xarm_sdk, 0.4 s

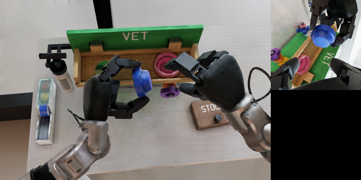R 311 -50 283, 50 66 -56, 28 49 83, 58, tips -15 48 130, -16 115 128, -47 42 59. L 313 22 267, 30 -94 -18, 80 15 58, 59, tips 11 49 126, 12 119 134, 45 42 55. Camera 51 56 776, 43 -4 -90, -10 -100 0
right.set_servo_cartesian([311.3, -49.8, 282.7, 124.1, 3.6, 145.2])
right.set_gripper_position(516)
right.move_thumb(-14.5, 47.6, 130.0)
right.move_index(-16.3, 115.2, 127.6)
right.move_middle(-47.5, 42.1, 59.2)
left.set_servo_cartesian([312.5, 21.7, 266.8, 107.3, 52.9, 31.8])
left.set_gripper_position(523)
left.move_thumb(11.3, 49.4, 126.1)
left.move_index(11.8, 118.8, 134.0)
left.move_middle(45.1, 41.8, 55.5)

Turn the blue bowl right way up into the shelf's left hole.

right.set_servo_cartesian([312.2, -83.2, 273.8, 133.2, 18.9, 149.1])
right.set_gripper_position(592)
right.move_thumb(-14.6, 47.1, 130.0)
right.move_middle(-47.5, 42.1, 59.1)
left.set_servo_cartesian([327.1, 35.0, 263.9, 125.1, 30.3, 40.2])
left.set_gripper_position(335)
left.move_thumb(11.3, 49.3, 126.1)
left.move_index(11.8, 118.9, 134.0)
